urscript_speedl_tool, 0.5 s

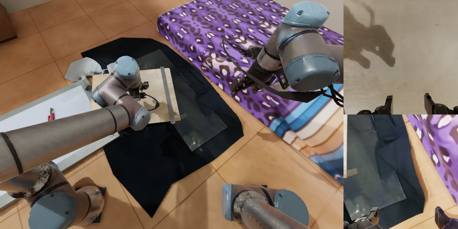R 304 487 333, 0 100 -1, 99 0 17, 88. L -190 640 460, -14 92 36, -98 -7 -21, 52. Camera 758, 1 90 44, 100 -1 0

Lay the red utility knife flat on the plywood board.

speedl(in_tool([0.000, 0.000, 0.000, 0.00, 0.00, 0.00]), a=5) # right
rq_move(0) # right
speedl(in_tool([0.049, 0.293, -0.008, 0.00, 0.10, -0.09]), a=5) # left
rq_move(90) # left
